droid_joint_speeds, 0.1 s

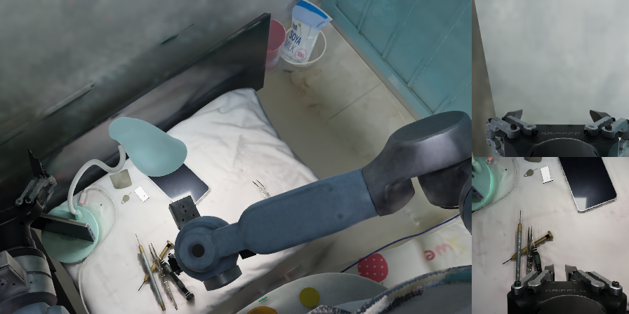R joints -28 73 -55 83 111 -7 64, 313 39 132, 16 10 -98, -11 -99 -12, 18. L joints 73 -80 -31 -115 -8 25 5, 535 208 462, 95 -14 -29, -15 -99 -2, 104. Camera 127 49 1284, 26 -17 -95, -54 -84 0

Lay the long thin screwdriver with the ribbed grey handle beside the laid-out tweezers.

[-0.04, 0.51, 0.02, -0.43, -0.07, 0.21, -0.01, 0.84, 0.00, 0.00, 0.00, 0.00, 0.00, 0.00, 0.00, 0.00]
